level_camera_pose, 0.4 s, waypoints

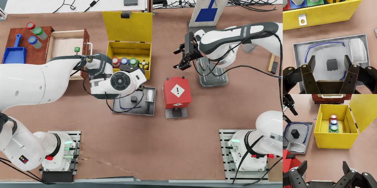R 148 867 496, -70 71 7, 9 0 100, 88. L -88 890 343, 4 95 31, 97 3 -23, 62. Camera 1038, -4 95 32, 100 5 0
R537717374430571507509500600088 L478722336504595531597503477062

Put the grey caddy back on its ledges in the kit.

L477731327503594534600500492062
